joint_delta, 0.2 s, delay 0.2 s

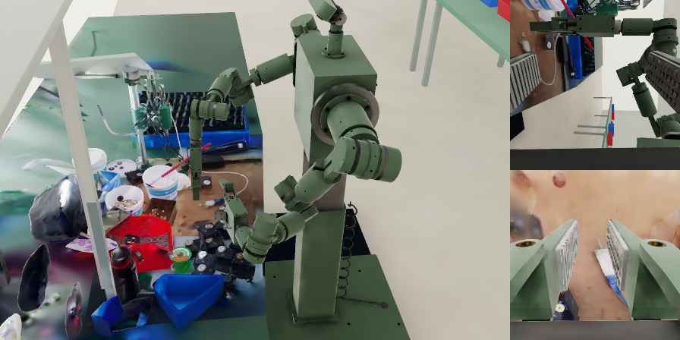R joints 158 -92 8 72 65 -88 -106, 489 -115 70, 5 4 -100, -1 -100 -5, 24. L joints -106 -121 50 -124 -61 133 -19, 400 172 276, 19 -97 -16, -2 -17 99, 83. Torso joints 218. Base. Head 0 55. Camera 435 1523 1288, -8 -82 -56, -100 10 0

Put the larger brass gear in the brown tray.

R517517472514550487468502 L500500500500500500500502 B500500500
